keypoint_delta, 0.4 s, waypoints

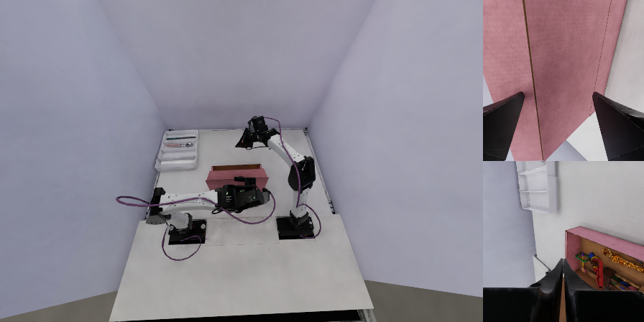R -18 727 582, -71 61 36, 66 75 5, 0. L 10 715 314, 30 64 70, 6 72 -69, 87. Camera 957, 1 84 54, 100 -1 0

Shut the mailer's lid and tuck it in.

R499499500500500501500500501 L501537532496508491500504501
